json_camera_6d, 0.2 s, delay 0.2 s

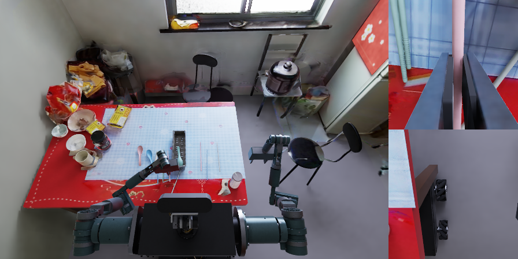R 403 200 1279, 1 53 85, 100 0 -1, 80. L -165 285 1325, 5 55 84, 99 -14 3, 5. Camera 1320, -2 -54 -84
{"right": {"position": [0.403, 0.200, 1.279], "rotation": [0.008, -0.848, 0.531, 1.000, 0.002, -0.012], "gripper": 0.080}, "left": {"position": [-0.165, 0.285, 1.325], "rotation": [-0.133, -0.826, 0.548, 0.990, -0.137, 0.033], "gripper": 0.005}}

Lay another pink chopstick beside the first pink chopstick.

{"right": {"position": [0.403, 0.200, 1.279], "rotation": [0.009, -0.848, 0.531, 1.000, 0.003, -0.012], "gripper": 0.080}, "left": {"position": [-0.116, 0.237, 1.294], "rotation": [-0.002, -0.838, 0.546, 0.992, -0.070, -0.104], "gripper": 0.002}}
